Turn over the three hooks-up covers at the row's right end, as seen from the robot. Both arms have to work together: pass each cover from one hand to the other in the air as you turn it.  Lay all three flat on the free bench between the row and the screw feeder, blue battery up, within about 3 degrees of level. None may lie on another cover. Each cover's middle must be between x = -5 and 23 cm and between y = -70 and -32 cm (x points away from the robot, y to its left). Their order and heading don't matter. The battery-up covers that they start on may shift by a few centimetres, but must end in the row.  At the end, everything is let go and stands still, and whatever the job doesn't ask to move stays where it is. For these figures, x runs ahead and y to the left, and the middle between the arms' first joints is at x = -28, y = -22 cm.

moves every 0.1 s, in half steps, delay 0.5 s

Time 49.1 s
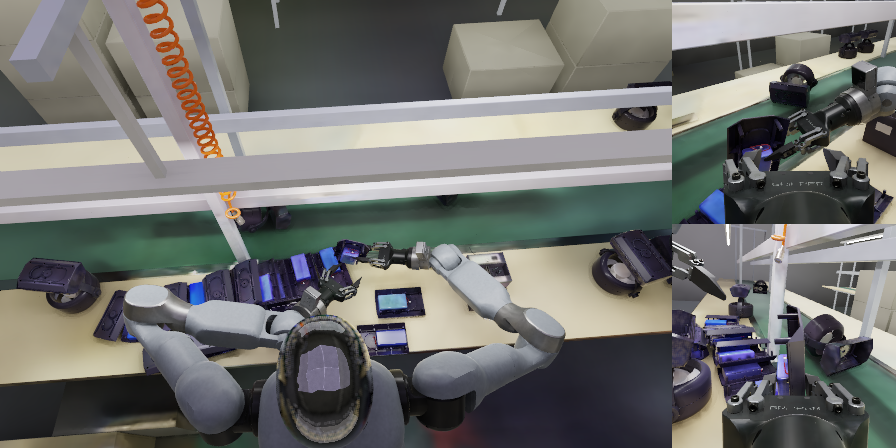C559 R511803405405523523522497597033e622752317 L509782382556541573580499439075e377738334

R542486503453512519490e507502478 L506512506
R540482505453510519490 L508518507
R540480505453510519490 L508520507
R538476505453510519490 L508522507
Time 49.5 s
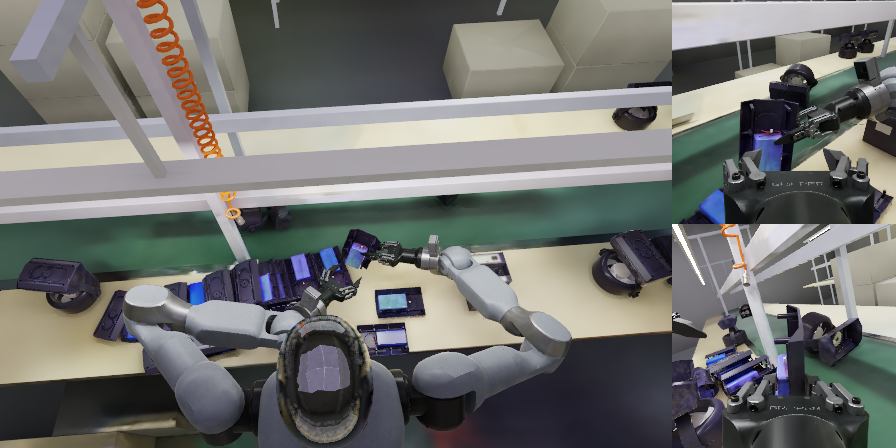C559 R518799407405518527531533589033e624751314 L509782382556541573580499440075e377738334

R532480504457508515490 L508520507
R524482504463504514490 L508518507
R518482503473502510490 L506514504
R516484505481504509490 L504512500
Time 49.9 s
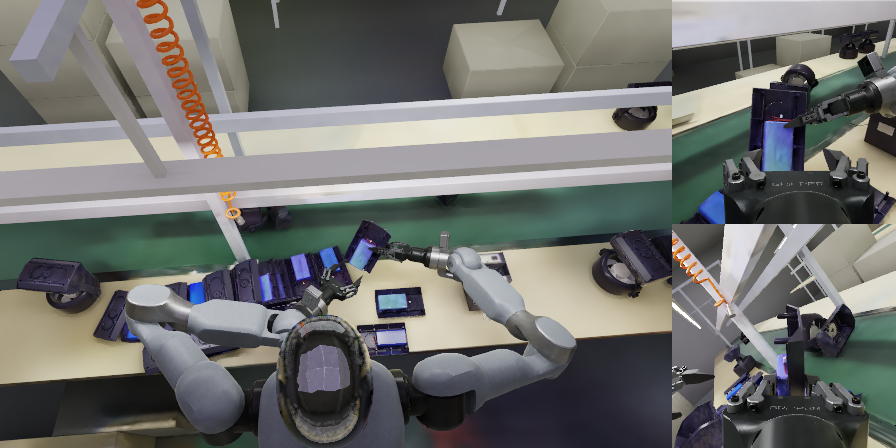C559 R525794408405514529531566569033e625750311 L510783384555540573580499440075e378738335

R512490503492502503490 L504508498
R508498499 L504506498
R506500498 L502506498
R506500500 L502504498
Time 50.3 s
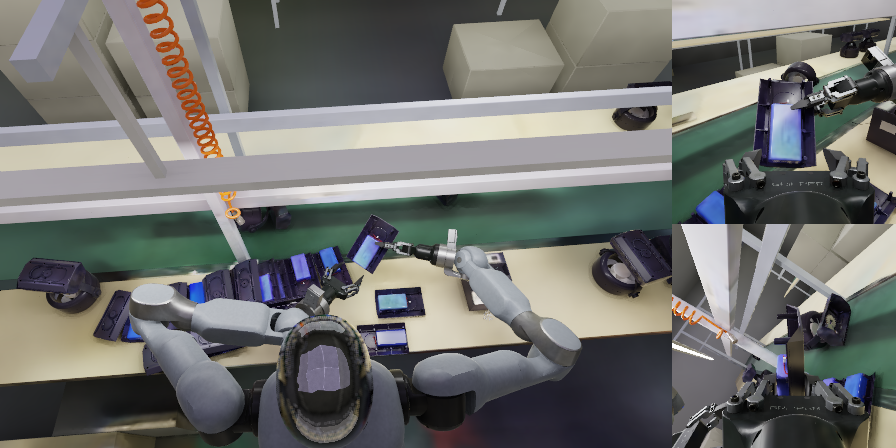C559 R529790409405512530525586545033e626748309 L511786385555540573580499440075e379740336

R506500500 L502504496
R508500501 L502504498
R506500500
hold
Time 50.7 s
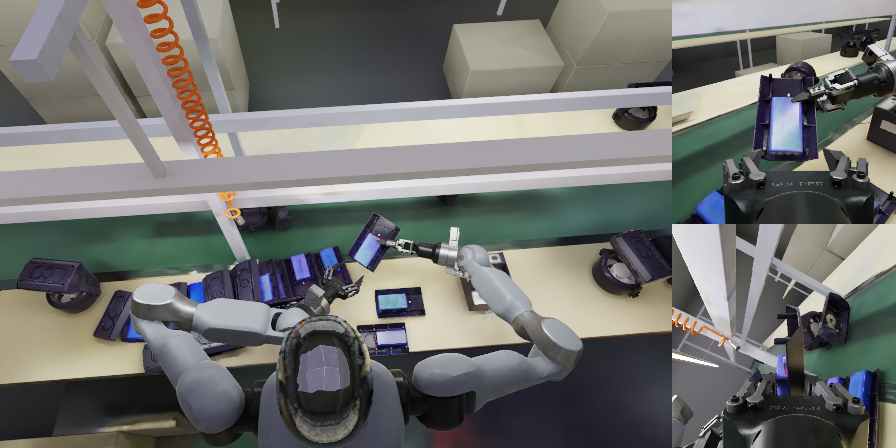C559 R530788410405512530523589539033e627748309 L511787386555540573580499440075e379740336

hold
hold
hold
L514510523502500504500
L527518548501500508500
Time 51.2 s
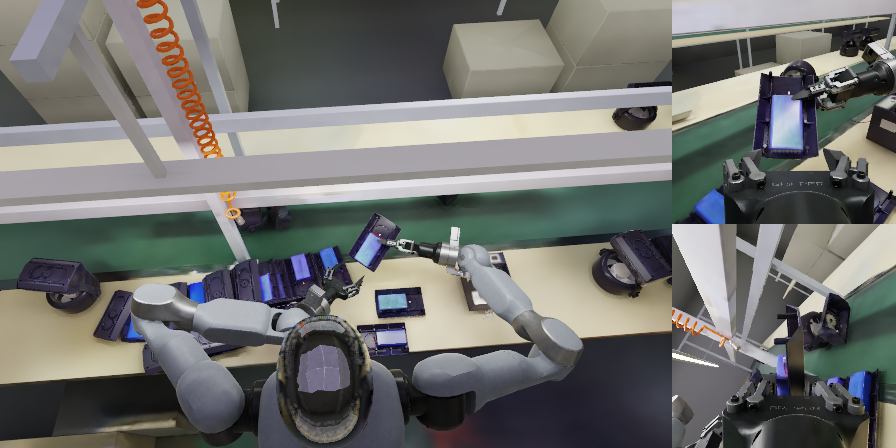C559 R530788410405511530523589539033e627748309 L511787386555541573580499440075e380740337

L532524562503500508500
L532522566503500508500
L528524558502498506500
L525518552e529524512
L516514537e518524503
L508514525
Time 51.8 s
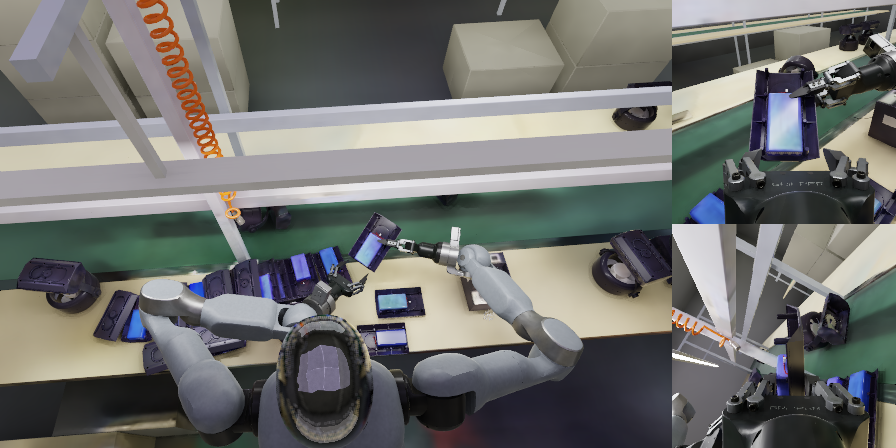C559 R531788410405511530523589539033e627747309 L516790390555542572579502439075e384741340

L505502514502500500465
L502500506500500500465
L500498502500500500474
L500498500500500500487
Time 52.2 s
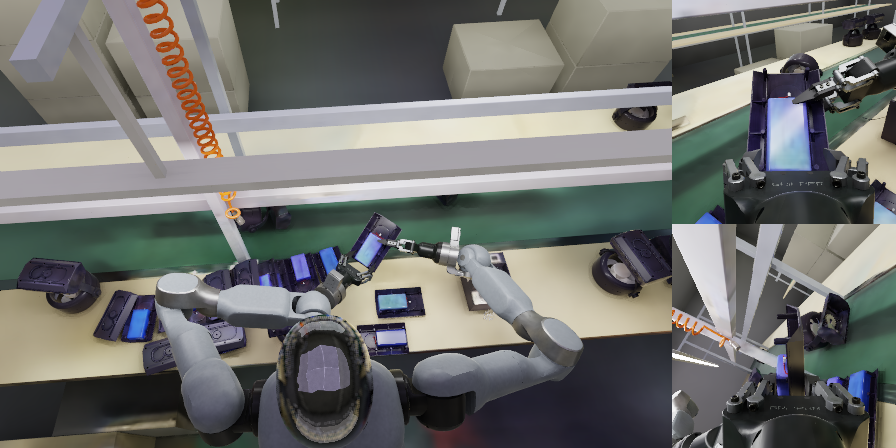C559 R531788410405511530523589539033e627747309 L522795400553543573579505439075e391744345

L500498500500500500487
L500498500500500500487
hold
hold
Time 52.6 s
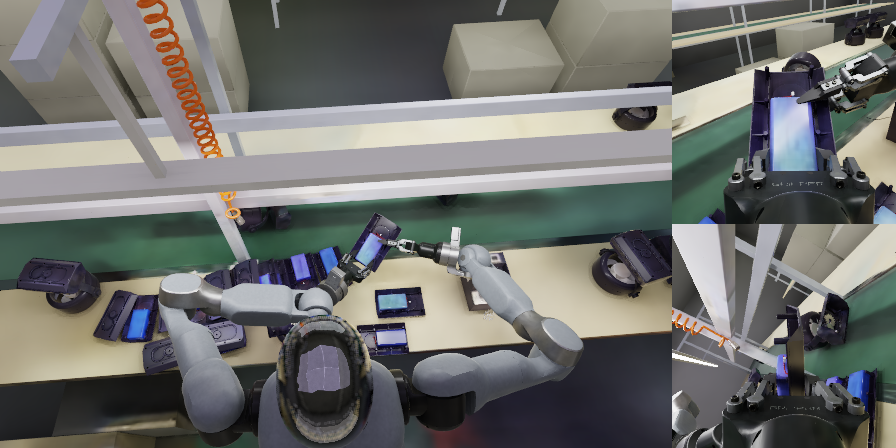C559 R531788410405512530523589539033e627747309 L522796403553543573579506439054e393745345

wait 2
R498498500500500502515
R500498500500500502515
R508498497500500500513
R518504495498502498505
R547502485e515466487
R572502477e519458481
R600500471
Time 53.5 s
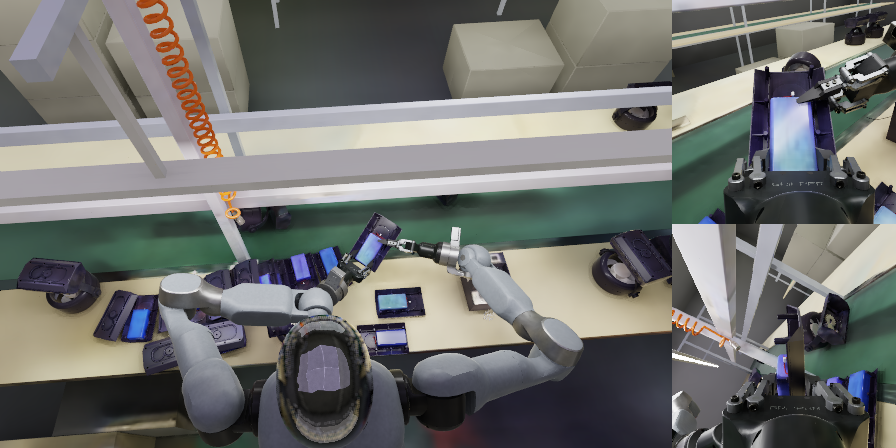C559 R531788410405511530523589539038e627747309 L522796402553543573579506439054e393745345

R614500470 L500498504
R598506474 L502516500496510506490
R571510481 L502534496491522511490
R549510483 L502558502487534519490
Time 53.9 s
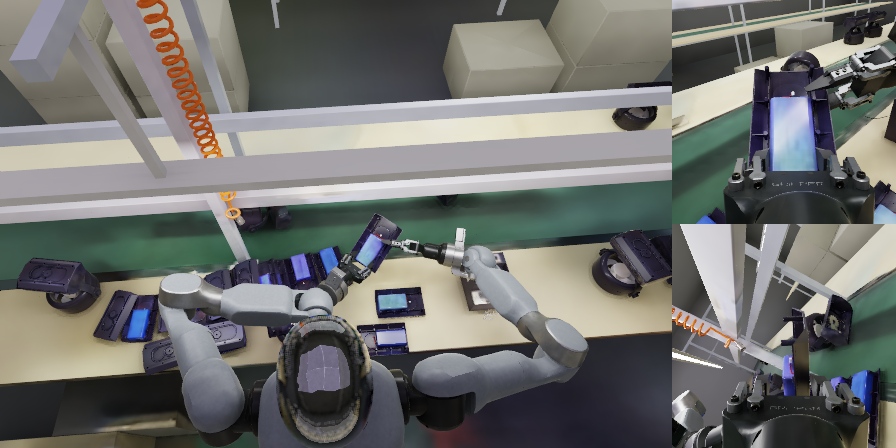C559 R536786408405509530521589540047e628744307 L523796402553543573579505439054e393745345

R547510485 L510574507484542525490
R537510488 L517574517484544529490e526464528
R529510492 L524570524484544529490e551466540
R516512493 L528566530484542527490
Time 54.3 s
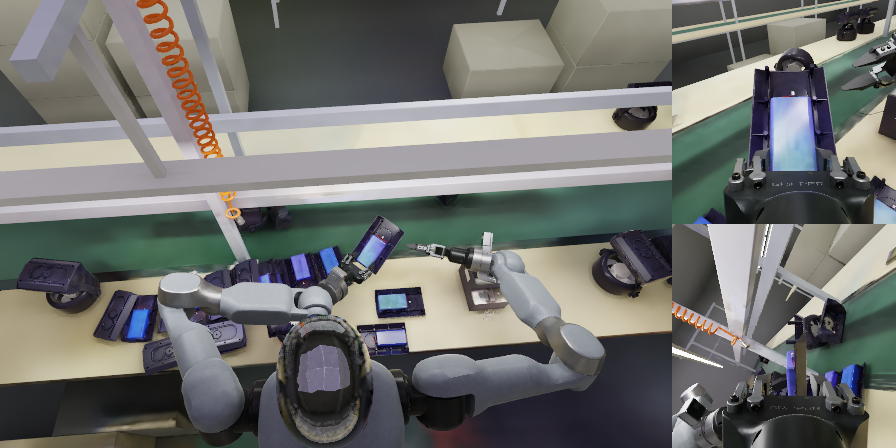C559 R553783403405510530522589540047e632737302 L524797401555545570577505436054e392744345

R510512495 L526566538484542527490
R506512496 L520570535484542527490
R506512496 L516572537484542529490
R506512496 L506576534491526519490
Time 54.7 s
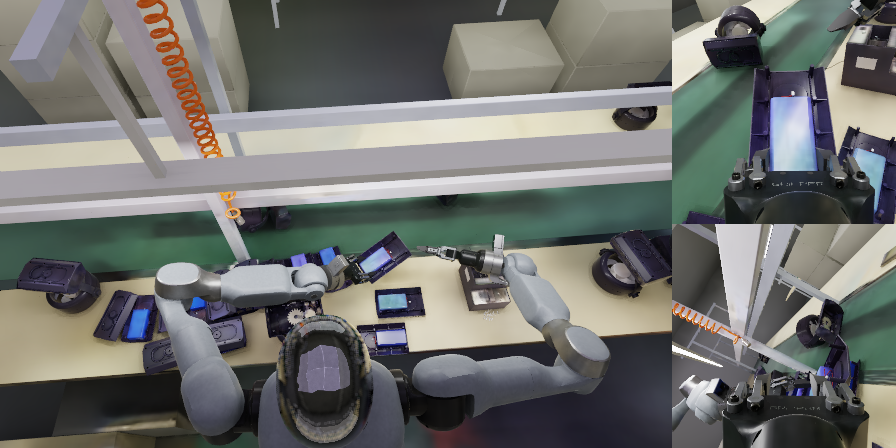C559 R561783400405510530522589540047e633734300 L528813399565564541548507413054e395735350

R504512496e502490506 L502576534497508508490
R504508498e501488508 L491568515
L496552502
L502526502
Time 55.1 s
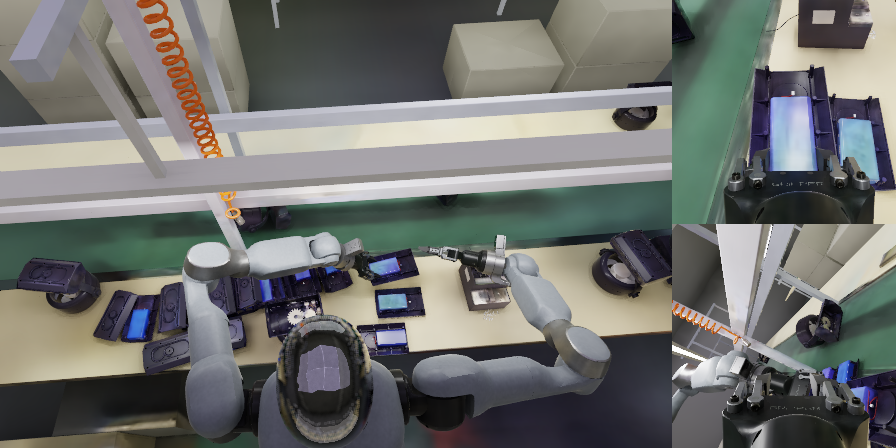C559 R562783400405510530522589540047e633734300 L535827401560579509514501401054e413729359

L500520500e500526494
L500512498e498522496
L502506498
L498502502500498500523
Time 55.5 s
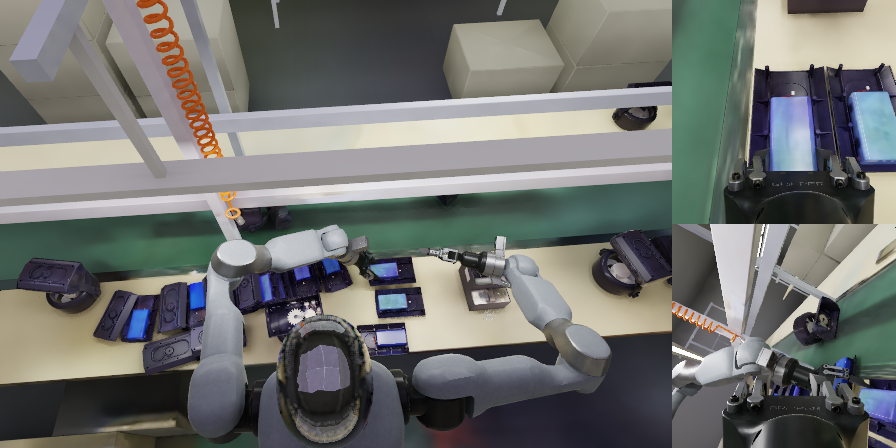C559 R562784400405511530523589539047e633733301 L535840405556583503506499400054e426732362

L500502500500500500523
L498502496498500500518
L498504496498500502505
L498504498
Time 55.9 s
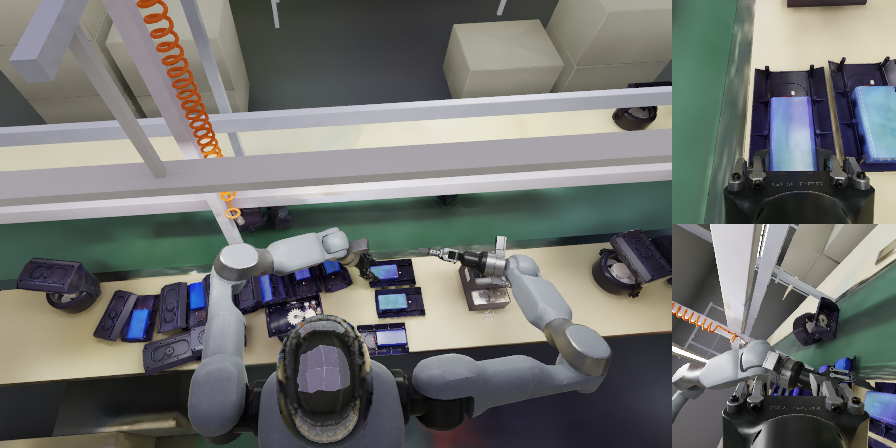C559 R563784400405511530523589539047e633733301 L536844405556583503506499400054e427736361

hold
hold
hold
hold
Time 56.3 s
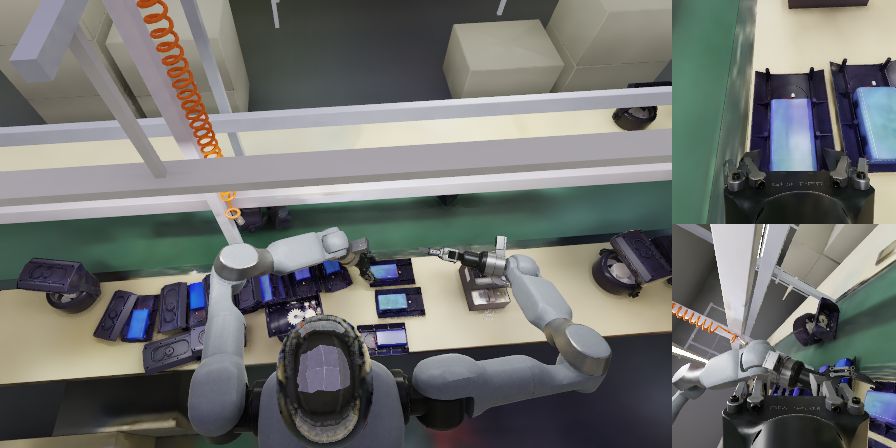C559 R563784400405511531523589539047e633733301 L536843406556583503506500400075e427736361

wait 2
L486474499
L470450498
L458410501
L458388495
L468388494e437444490
L476404492e451452489
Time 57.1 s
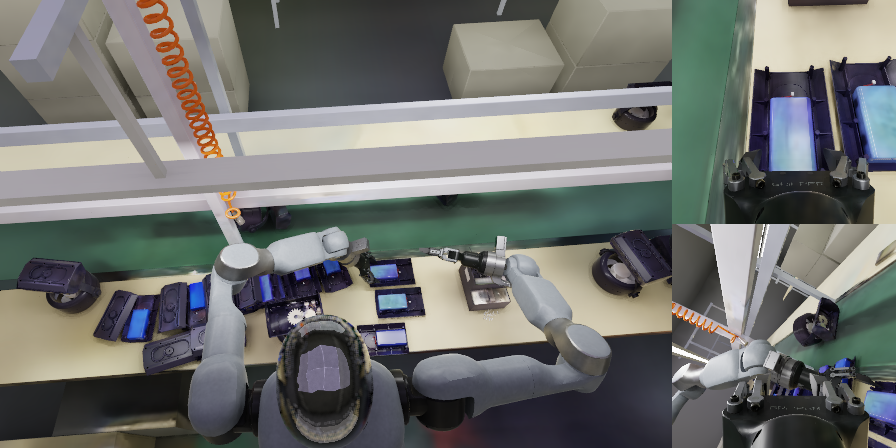C559 R563784400405511531523589539047e633733301 L535843405555583502506499400075e426735361

L484430493
L490444497
L494472498
L498488500
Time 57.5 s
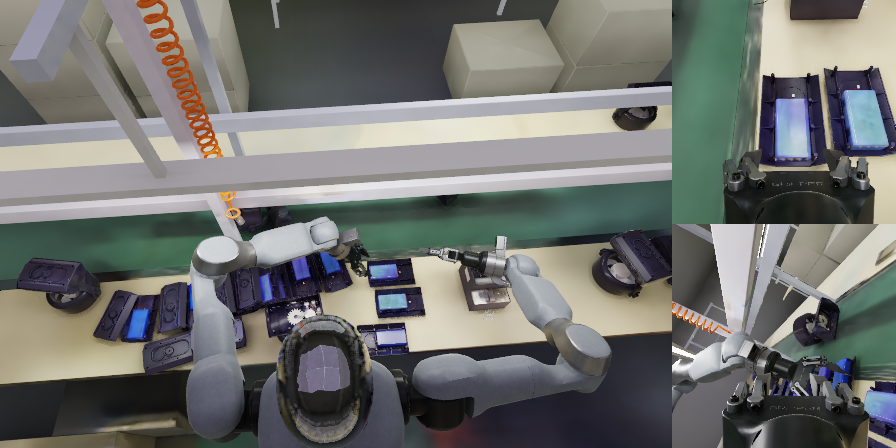C559 R563784400405511531523589539047e633733301 L527829406555584503507499400075e417726361

L500498498
hold
hold
hold
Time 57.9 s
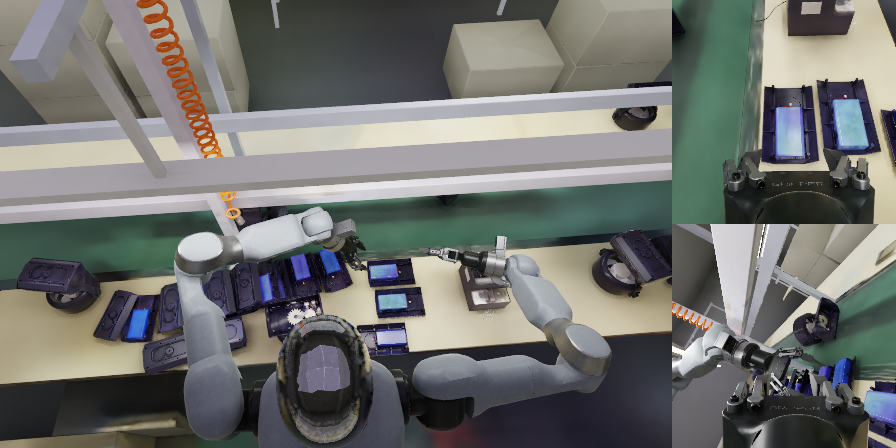C559 R563784400405511531523589539047e633733301 L523814405555584502506499400075e410718359

hold
hold
hold
hold
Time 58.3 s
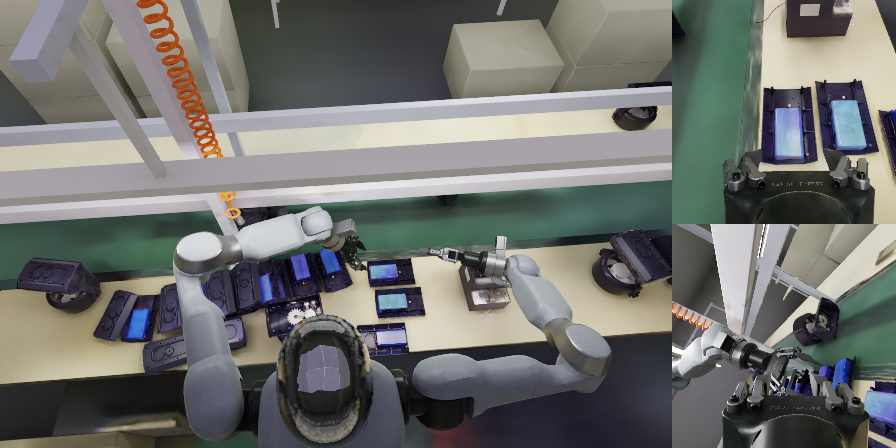C559 R563784400405511531523589539047e633733301 L523813404555583502506499400075e409717359

hold
hold
hold
hold
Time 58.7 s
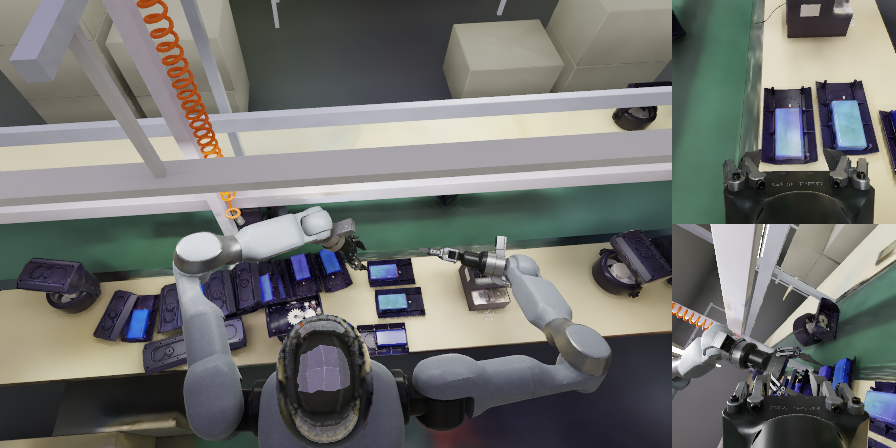C559 R563784400405511531523589539047e633733301 L523813404555583502506499400075e409717359

hold
hold
hold
hold
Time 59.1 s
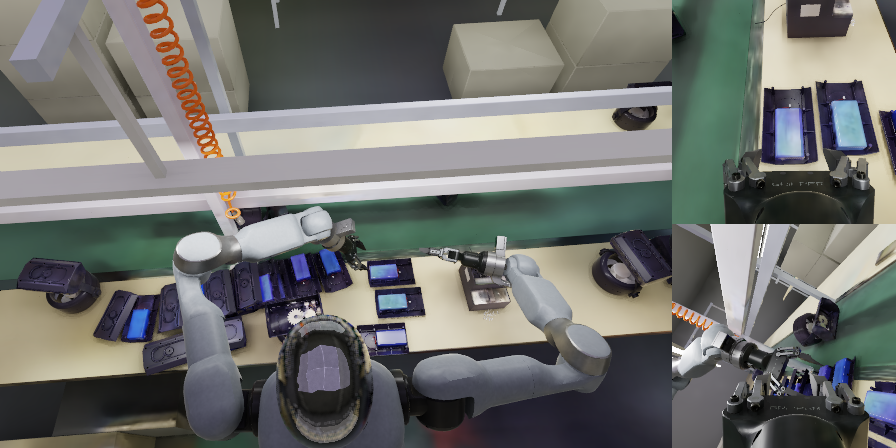C559 R563784400405511531523589539047e633733301 L523813404555583502506499400075e409717359

done
